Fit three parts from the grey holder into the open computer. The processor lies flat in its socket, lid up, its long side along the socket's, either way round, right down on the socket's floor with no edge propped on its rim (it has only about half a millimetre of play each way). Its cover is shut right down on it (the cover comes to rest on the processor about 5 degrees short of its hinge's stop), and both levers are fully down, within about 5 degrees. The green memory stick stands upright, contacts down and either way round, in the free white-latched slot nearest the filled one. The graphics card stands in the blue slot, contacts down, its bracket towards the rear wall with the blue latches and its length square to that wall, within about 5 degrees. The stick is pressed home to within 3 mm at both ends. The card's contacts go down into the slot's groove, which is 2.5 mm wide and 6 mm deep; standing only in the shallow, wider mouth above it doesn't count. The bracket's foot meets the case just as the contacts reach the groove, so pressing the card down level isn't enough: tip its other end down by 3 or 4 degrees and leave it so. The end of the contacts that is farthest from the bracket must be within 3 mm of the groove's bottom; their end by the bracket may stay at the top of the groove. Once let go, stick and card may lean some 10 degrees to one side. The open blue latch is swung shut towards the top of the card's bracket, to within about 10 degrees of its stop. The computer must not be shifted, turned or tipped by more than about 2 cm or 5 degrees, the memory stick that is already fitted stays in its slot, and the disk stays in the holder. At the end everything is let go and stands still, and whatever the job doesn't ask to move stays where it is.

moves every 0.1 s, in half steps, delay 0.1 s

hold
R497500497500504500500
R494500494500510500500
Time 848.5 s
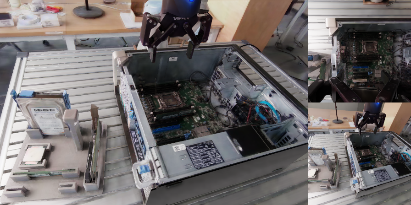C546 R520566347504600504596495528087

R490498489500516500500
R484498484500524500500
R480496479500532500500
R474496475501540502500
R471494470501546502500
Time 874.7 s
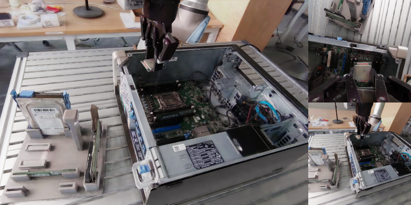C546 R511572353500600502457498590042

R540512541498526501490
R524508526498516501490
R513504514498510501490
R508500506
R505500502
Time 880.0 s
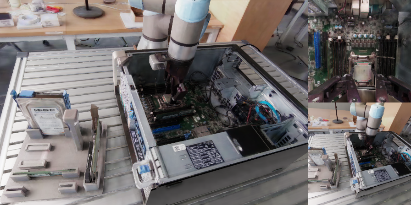C546 R530616366500600501469499595042

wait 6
R500502500
hold
hold
hold
hold
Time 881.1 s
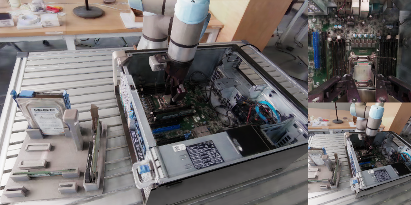C546 R530617366500600501469499595042

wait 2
R500500500500502500514
R500500500500502500506
R500500500500502500508
R500500500500500500508
hold
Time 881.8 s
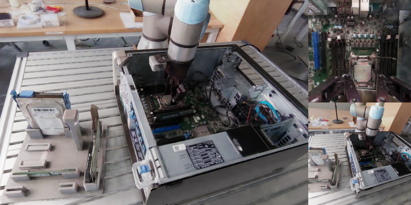C546 R530617366500600501470499595048

hold
hold
hold
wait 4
R524468509500500500489
R548434515500498500489
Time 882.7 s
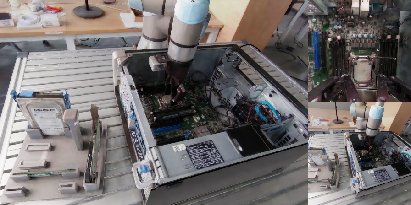C546 R530617366500600501469499595049

R576410524500500500473
R600394533498500501473
R594414533498500501462
R582440529500500500464
R568464525500500500476
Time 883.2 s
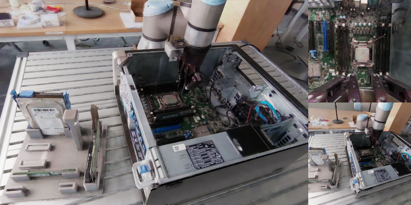C546 R541605369500600501469499595025

R556480521500500500480
R550488516500500500492
R543492515
R540494512
R529496509
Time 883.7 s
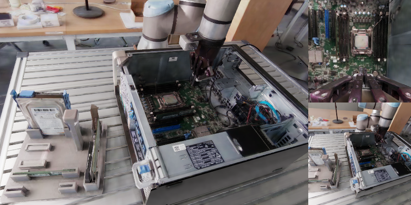C546 R550602373500600501469499595003

R522504507500500500490
R515512506
R510518503
R507522502
R505522502
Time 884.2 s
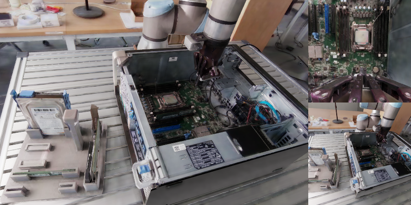C546 R553603374500600501469499595001

R505522502
R503520503
R503518503
R503516501
R503514501
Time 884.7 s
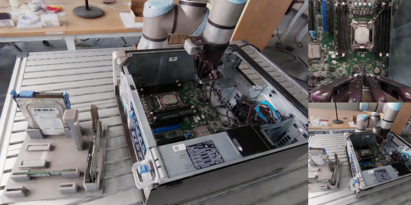C546 R554606374500600501469499595001

R503514501
R503512501
R503512501
R501510502
R501510502
